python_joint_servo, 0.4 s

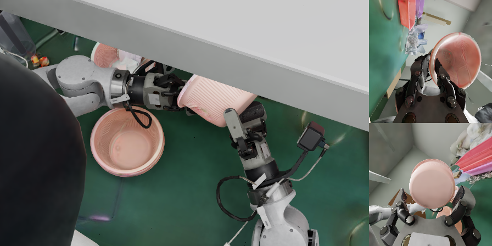R joints -88 -70 79 -99 0 -33 25, 438 -85 288, 63 71 32, 56 -12 -82, 121. L joints 56 -62 -39 -76 -53 -10 -39, 454 -17 221, 35 -94 6, 23 15 96, 12. Camera 155 -126 949, 30 15 -94, 45 -89 0
right.servo_j([-1.545, -1.229, 1.380, -1.732, -0.003, -0.570, 0.441])
right.gripper.move(0.121)
left.servo_j([0.984, -1.087, -0.687, -1.334, -0.929, -0.178, -0.680])
left.gripper.move(0.012)

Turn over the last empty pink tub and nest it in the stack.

right.servo_j([-1.705, -1.054, 1.541, -1.833, 0.052, -0.568, 0.479])
left.servo_j([0.981, -0.952, -0.678, -1.487, -0.837, -0.104, -0.612])
left.gripper.move(0.000)
